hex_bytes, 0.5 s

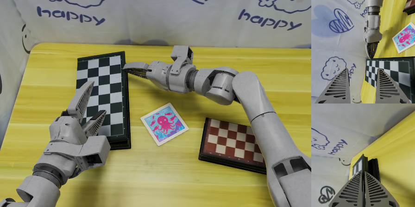R -87 794 597, -78 41 47, 48 88 3, 5. L -151 667 403, 22 33 92, 22 90 -38, 81. Camera 861, 0 86 51, 100 0 0

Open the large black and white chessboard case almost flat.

8175E57D56757FF709FFF909B0F72B7407BF83E4FC
